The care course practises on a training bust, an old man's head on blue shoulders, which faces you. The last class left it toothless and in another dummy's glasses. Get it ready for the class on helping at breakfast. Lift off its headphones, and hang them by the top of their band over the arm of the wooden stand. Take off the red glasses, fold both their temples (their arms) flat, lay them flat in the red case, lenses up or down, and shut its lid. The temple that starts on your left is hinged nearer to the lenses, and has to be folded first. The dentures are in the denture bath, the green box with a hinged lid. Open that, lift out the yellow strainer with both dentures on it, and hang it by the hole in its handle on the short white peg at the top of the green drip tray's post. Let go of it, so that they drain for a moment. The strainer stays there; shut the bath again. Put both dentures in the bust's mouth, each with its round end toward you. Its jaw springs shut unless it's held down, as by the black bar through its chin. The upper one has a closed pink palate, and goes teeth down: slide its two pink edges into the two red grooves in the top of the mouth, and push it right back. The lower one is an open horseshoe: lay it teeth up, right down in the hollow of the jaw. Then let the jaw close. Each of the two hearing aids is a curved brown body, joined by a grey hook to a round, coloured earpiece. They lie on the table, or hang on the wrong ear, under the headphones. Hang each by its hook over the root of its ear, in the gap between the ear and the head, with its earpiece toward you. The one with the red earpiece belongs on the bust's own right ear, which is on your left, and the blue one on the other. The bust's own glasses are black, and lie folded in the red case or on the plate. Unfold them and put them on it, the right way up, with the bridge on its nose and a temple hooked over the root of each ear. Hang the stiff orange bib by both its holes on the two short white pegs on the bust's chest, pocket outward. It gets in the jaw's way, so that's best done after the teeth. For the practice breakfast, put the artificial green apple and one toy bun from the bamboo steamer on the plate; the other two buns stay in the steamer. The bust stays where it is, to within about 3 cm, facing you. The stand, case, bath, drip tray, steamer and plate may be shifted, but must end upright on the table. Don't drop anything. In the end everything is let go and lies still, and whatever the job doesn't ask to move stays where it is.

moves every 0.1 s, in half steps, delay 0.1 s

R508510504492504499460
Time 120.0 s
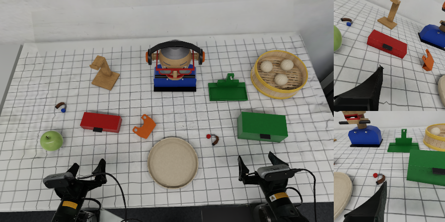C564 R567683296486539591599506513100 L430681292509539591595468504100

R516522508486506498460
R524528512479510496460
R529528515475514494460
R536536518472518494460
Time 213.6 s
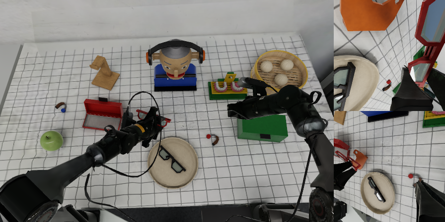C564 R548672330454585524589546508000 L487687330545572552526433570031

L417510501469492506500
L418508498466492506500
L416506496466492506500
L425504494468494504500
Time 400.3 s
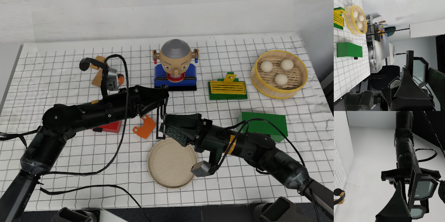C564 R494614297405478522520402490058 L496611314593515534520403488031

hold
hold
hold
R500500497500500500492
R500500497500500500492
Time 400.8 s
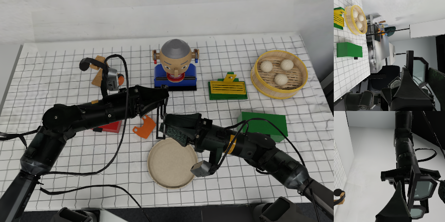C564 R494614297405478522520402491056 L496611314593515534520403488031

R500500497502500499485
R500500497503500500485
R500500497501500502485
R500500497501500502485
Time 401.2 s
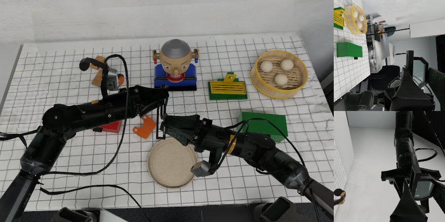C564 R494614297405479523520402491038 L496611314593515534520403488031

R500500497500500500485
R500500497500500500485
R500502497500500500492
R499502498500500500492
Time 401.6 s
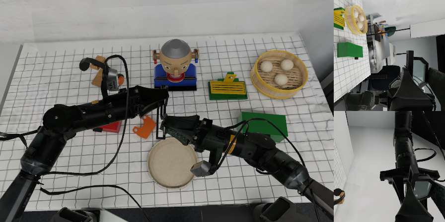C564 R494614297405478523520403490031 L496612315593515534520403488031

R499502498500500500492
hold
hold
hold
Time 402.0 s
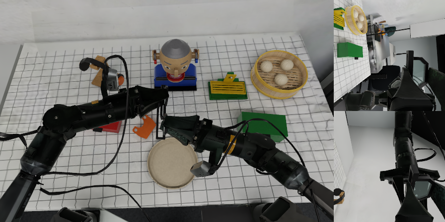C564 R494614297405478523520403490031 L496612314593515534520403488031

L500498500500500500520
L500498500500500500520
L500498500500500500511
R502498503
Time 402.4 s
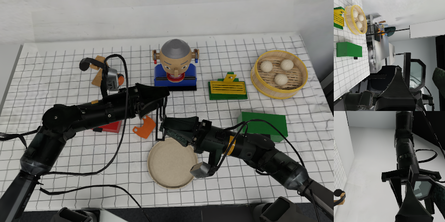C564 R493614297405478522520402490031 L496611314593515534520403489050

R502498503
R501496502
L486500495
L474498492
L467498487
L469502486
L476506488
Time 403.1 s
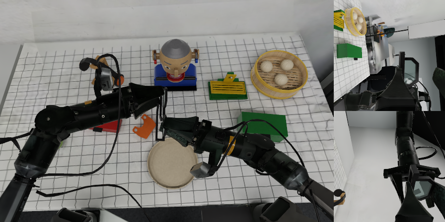C564 R493614297405478522520402490031 L492609314593514535520403487050

L480508490
L481506492
L481506492
L481506492
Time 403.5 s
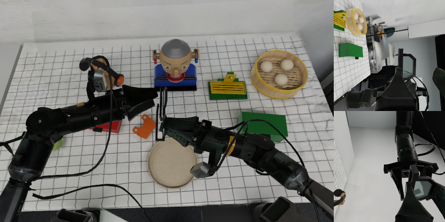C564 R493614297405478522520402490031 L489609313593514535520403487050

L484506492
L491508495
L495508496
L496508498
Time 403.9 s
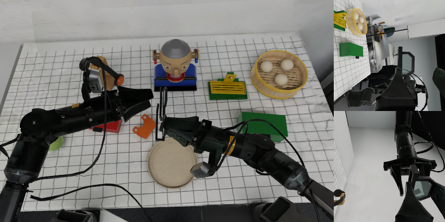C564 R493614297405478522520402491031 L487609312593514535520403487050

L496508498
L496508498
L499506498
L499504498
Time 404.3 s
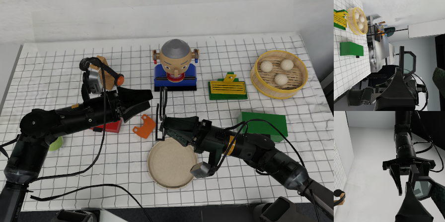C564 R493614297405478522520402491031 L486609311593515535520403488050

hold
hold
hold
hold
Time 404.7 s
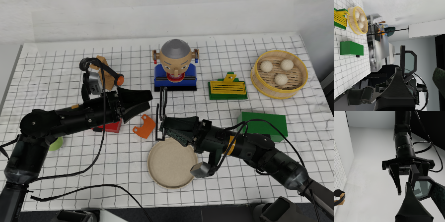C564 R493614297405478522520402491031 L486610311593515534520403489050

R488470517517496502490 L483478498515494503494
R473440534531494504490 L466454498529488505494
R463422544540490507490 L454436495540484507488
R458422547545488506490 L451428495547484509488
R457422546545488506490 L451428492549484511488
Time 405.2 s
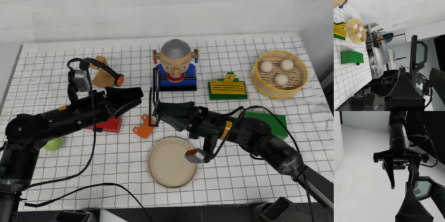C564 R489603302405472516524406475031 L481603311590511542522405477037

R457424546545490506490 L451428492549482511491
R470454530531492504490 L468450494533488507495
R485486517516496501490 L485472497518494504500
R492508506 L497488500508498501500
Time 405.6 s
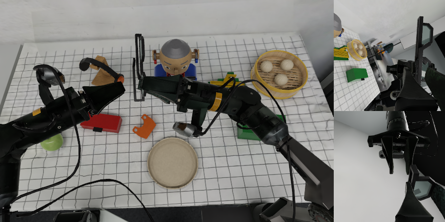C564 R484590309406466504529414457031 L474594310586505551529413460026

R494512505 L498492501
R495512504 L498492501
R495512506 L498494501
R496510505 L498494501
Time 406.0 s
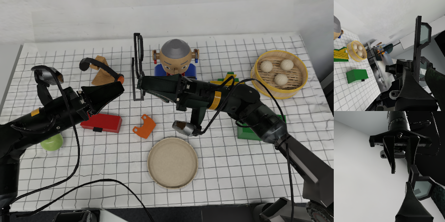C564 R483591309406467503529415456031 L474593309586504551529414459026

R498506504 L500494500
L500496503
hold
hold
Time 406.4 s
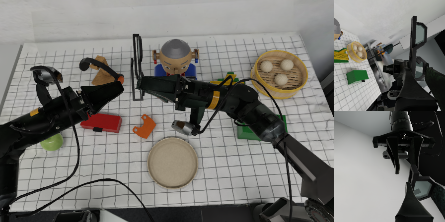C564 R483592309406467503528415456031 L474592309586504551529414457026

hold
L510498507502502499500
L519498511
L521498514504502499500
L519502515
L518506517
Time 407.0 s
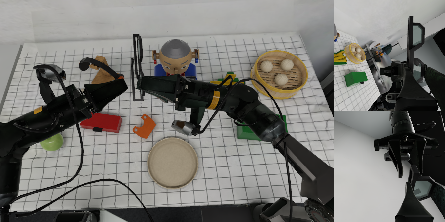C564 R483592309406467503528415456031 L476591310586502551528415455026

L517506515
L517506515
L515508516
L514510515
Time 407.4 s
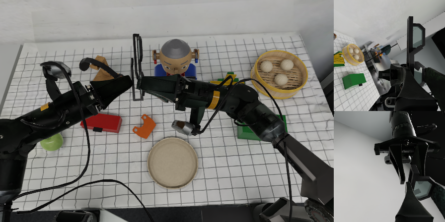C564 R483592309406467503528415456031 L479591311586500550527416454026

L509510511
L505510509
L503510508
L505510506
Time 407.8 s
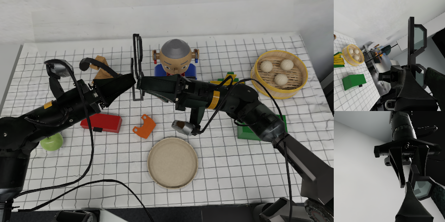C564 R483592309406467503528415456031 L480591312586501551528416454026

L503510508
L502508506
L501506502
hold
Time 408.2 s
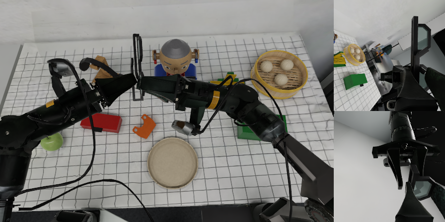C564 R483592309406467503528415456031 L480592313586502551528416454026

hold
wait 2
L500500500500500500495
L500500500500500500495
L500500500500500500492
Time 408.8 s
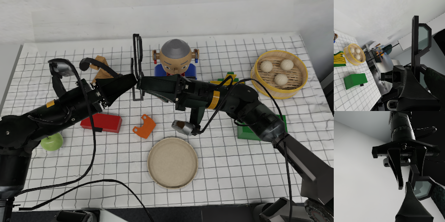C564 R483592309406467503528415456031 L480592313586502550529416455023

L500500500500500500492
L500500500500500500492
L500500500500500500494
L500500500500500500495
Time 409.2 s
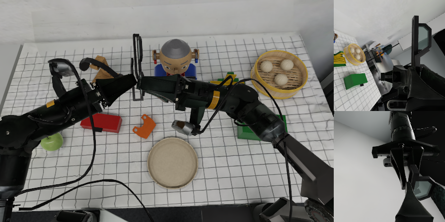C564 R483592309406467503528415456031 L480592313586502550529416455011

hold
hold
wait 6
R502498503496508505490 L494496505504490495500
R505496506495514509490 L489494509506480488500
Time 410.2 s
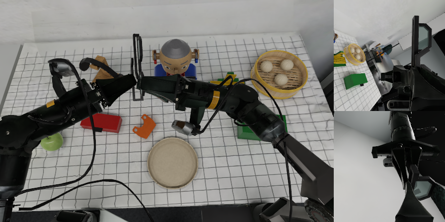C564 R483592309406467503528415456031 L480592313586502550529416455007

R506496511491522512490 L483490511509474485500
R509490508491526515490 L480484507512470483500
R510488507491526515490 L481482505512470483500
R510490507491526515490 L480484503512470483500
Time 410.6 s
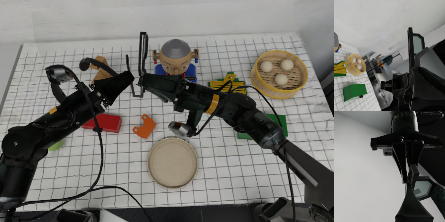C564 R484592312409461515529415456031 L478591315578494563529415455007

R510490507491526515490 L481486502511472481500
R510492507491526515490 L480488500511472481500
R510492507491526515490 L479486499506472488500
R508492504495518509490 L485490497502482493500
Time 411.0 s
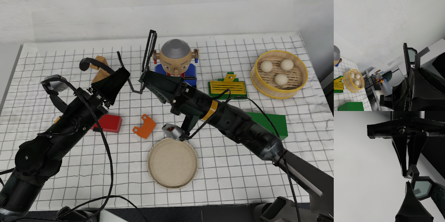C564 R485591314416455529530415456031 L476590317565483574530416455007

R507494502498510504490 L488492497500492497500
R506494498 L494494495
R506494495 L495494494
R506494495 L495494494
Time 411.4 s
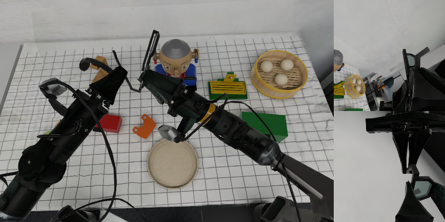C564 R484591314418454534530415457031 L475589317561483578531415457007

R506494495 L495494494
R506494495 L497494492
R505496496 L496494495
R504498499 L496496498
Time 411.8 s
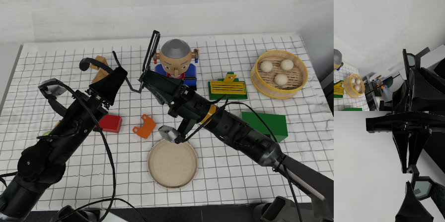C564 R485591313418454534530415456031 L475589316561482577530415456007

hold
hold
hold
hold
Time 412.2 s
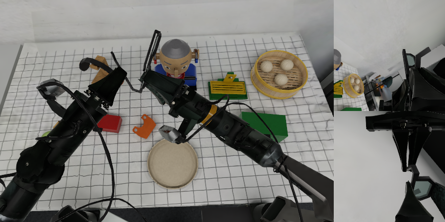C564 R485591313419453535530415456031 L475588316561482577530415456007

hold
R501502502494504505490 L493500500502488499500
R501504502489508511490 L487500500500478497500
R501504502487510515490 L484500499500472497500
R501506502485512517490 L484498499501470494500
R501506502485512517490 L485498497503470498500
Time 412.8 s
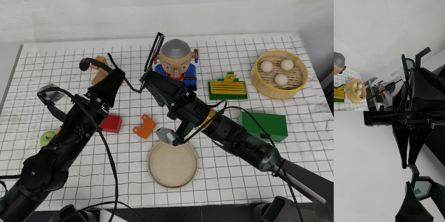C564 R486591313423451541533415460031 L474588315553481582533415459007

R500506500485512517490 L485500497503470498500
R501506502485512517490 L486498495503470500500
R501508502485514517490 L488498497503470500500
R501508502486514518490 L488498497504468502500
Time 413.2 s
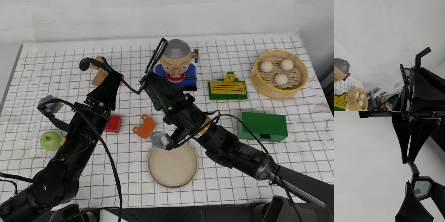C564 R486592313430449550537414465031 L472588314541480589537414464007

R501504502487514520490 L489496496505468504500
R498502501491510515490 L490494497505476504500
R498500501496506508490 L494494499505486504500
L497494500502492503500
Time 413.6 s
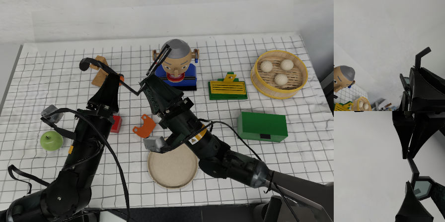C564 R486593313438449559541414469031 L471588313529479593542415468007

L500494500502494503500
R497496500 L497494500504494502500
R497496500 L497494500504496502500
L498496501
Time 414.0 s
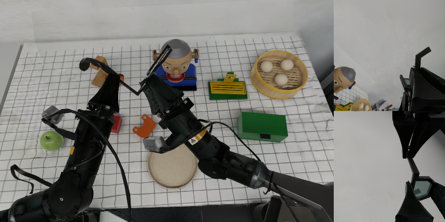C564 R486593313438448559541415469031 L471588313528479594542415468007

L498496501
hold
hold
hold
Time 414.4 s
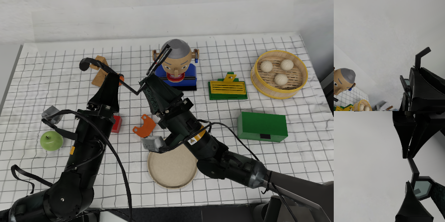C564 R486593313439447559542415468031 L471588313527478594543416467007

hold
hold
L500500500500500500520
L500500500500500500520
L504504499498502501509
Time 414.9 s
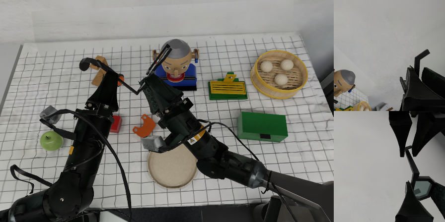C564 R486592313439447559542415468031 L470587313525477594543416468021

L509506498
L509506498
L509506498
L509506498
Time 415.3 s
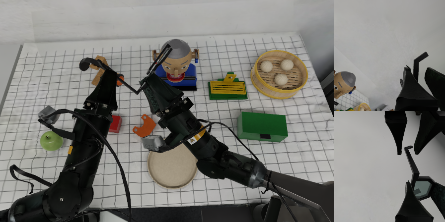C564 R486592313439447560542415468031 L469587313524476594544416468026

L509506498
L507504500
L504504499
L504502499
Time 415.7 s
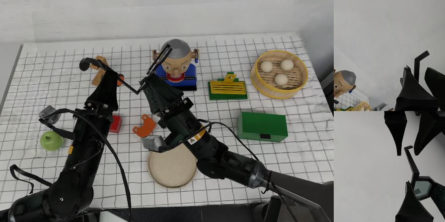C564 R486592313439447560542415468031 L469587313525477594543416468026

hold
hold
R503500508486492505490 L495506484
R507500515476484511490 L489510466503500500500
R510500523465480514490 L478510459516498498500
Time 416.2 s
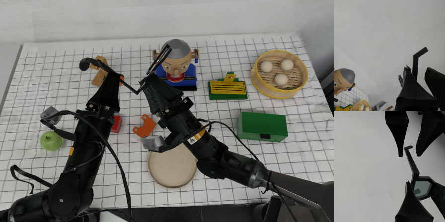C564 R486593314439448560544415472031 L471588311528477593543416467026

R515496523459480516490 L468504462526492495500
R520490520461480518490 L478500471534492504500
R522490519459480519490 L488498481535494513500
R525492519457482520490 L499498488535494523500
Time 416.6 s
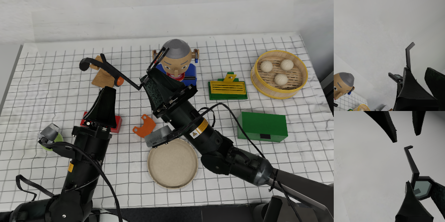C564 R487594317436456563552415495031 L468590306527467590546422458026

R523494517457482520490 L504500492536494528500
R524494515457482520490 L511502491536496530500
R525494513457484520490 L514504492534498532500
R526494511456484521490 L513504490533498530500
